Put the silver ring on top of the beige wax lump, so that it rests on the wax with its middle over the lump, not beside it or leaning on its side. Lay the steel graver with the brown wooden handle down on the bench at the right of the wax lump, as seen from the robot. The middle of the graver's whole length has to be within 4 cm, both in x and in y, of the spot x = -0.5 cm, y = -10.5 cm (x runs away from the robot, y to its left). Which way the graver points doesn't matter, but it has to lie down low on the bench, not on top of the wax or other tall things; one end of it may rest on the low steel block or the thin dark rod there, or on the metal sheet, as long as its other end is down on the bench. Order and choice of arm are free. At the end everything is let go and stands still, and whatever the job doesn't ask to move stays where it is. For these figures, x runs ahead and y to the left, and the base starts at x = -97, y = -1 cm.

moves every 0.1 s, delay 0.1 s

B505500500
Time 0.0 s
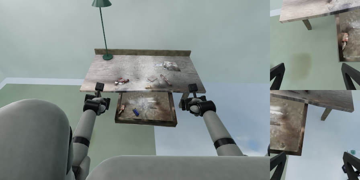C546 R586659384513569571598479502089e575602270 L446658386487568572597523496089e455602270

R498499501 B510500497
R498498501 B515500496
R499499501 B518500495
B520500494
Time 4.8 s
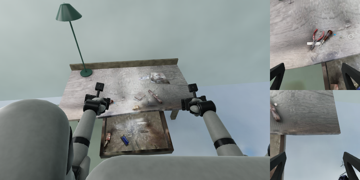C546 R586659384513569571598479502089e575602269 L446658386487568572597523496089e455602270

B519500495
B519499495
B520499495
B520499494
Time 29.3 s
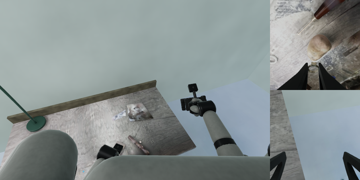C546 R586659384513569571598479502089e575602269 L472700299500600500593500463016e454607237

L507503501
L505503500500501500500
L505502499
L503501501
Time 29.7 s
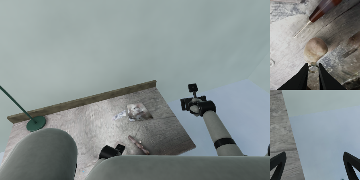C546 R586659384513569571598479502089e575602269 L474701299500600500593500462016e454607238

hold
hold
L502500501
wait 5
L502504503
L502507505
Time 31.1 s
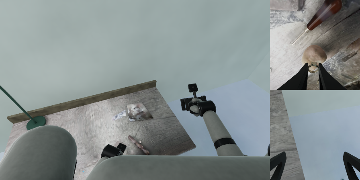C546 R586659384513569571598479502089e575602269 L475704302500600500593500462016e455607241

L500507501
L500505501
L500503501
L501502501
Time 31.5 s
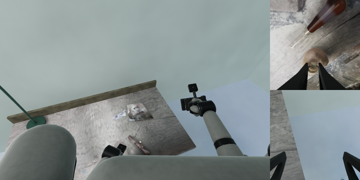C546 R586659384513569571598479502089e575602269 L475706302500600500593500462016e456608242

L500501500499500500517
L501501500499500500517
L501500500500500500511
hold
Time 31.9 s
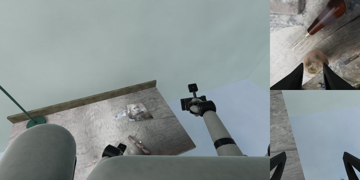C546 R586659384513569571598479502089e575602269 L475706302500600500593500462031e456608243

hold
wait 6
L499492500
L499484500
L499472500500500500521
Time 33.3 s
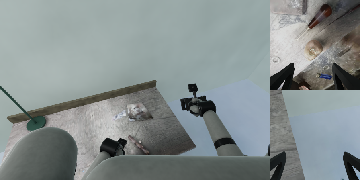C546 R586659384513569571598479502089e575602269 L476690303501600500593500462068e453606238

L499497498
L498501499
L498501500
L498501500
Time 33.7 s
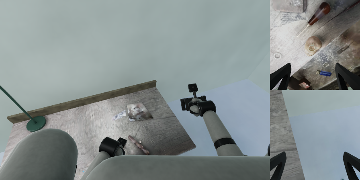C546 R586659384513569571598479502089e575602269 L476689302501600500593500462069e453606237

L498501501
L498501501
hold
hold
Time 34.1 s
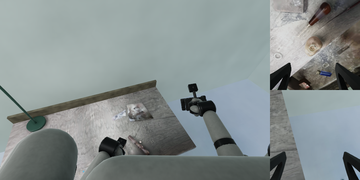C546 R586659384513569571598479502089e575602269 L476689302500600500593500462069e453606237

hold
hold
hold
hold
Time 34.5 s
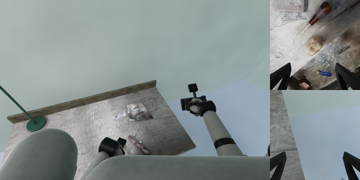C546 R586659384513569571598479502089e575602269 L476689302500600500593500462069e452606237

hold
hold
hold
hold
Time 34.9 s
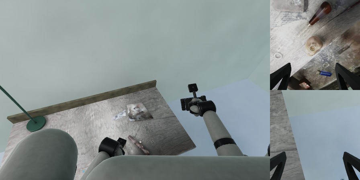C546 R586659384513569571598479502089e575602269 L476689302500600500593500462069e452606237

hold
hold
hold
hold
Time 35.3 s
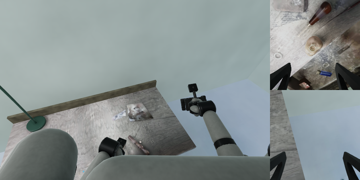C546 R586659384513569571598479502089e575602269 L476689302500600500593500462069e452606237

done
